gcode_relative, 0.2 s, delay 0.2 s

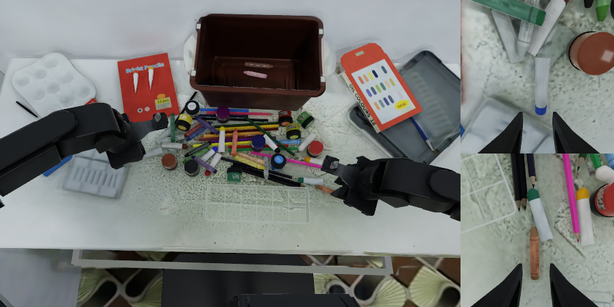R 303 -195 37, 14 32 -94, 93 -38 1, 27. L 384 257 37, 6 -10 -99, -91 -42 -1, 29. Camera 138 47 731, 33 -1 -94, 0 -100 1

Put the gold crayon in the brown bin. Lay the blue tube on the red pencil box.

T1 G91 G1 X0.0 Y0.3 Z-3.6 A0.0 B-0.1 C0.0 S27.9
T2 G91 G1 X0.5 Y-0.4 Z-3.8 A0.0 B0.0 C0.0 S30.3
